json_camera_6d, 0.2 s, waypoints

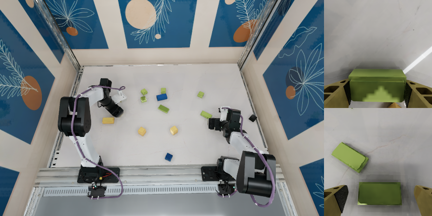R 322 75 1002, 0 -18 98, 100 -1 0, 86. L -275 16 1065, 15 39 91, 71 60 -37, 64. Camera 939, 0 -52 -86
{"right": {"position": [0.322, 0.075, 1.002], "rotation": [-0.013, -0.984, -0.178, 1.000, -0.013, -0.003], "gripper": 0.086}, "left": {"position": [-0.275, 0.016, 1.065], "rotation": [0.689, -0.701, 0.184, 0.709, 0.598, -0.373], "gripper": 0.064}}

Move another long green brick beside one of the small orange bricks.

{"right": {"position": [0.317, 0.062, 0.981], "rotation": [-0.079, -0.992, -0.103, 0.997, -0.080, -0.001], "gripper": 0.085}, "left": {"position": [-0.248, -0.012, 1.016], "rotation": [0.686, -0.705, 0.179, 0.712, 0.599, -0.367], "gripper": 0.058}}
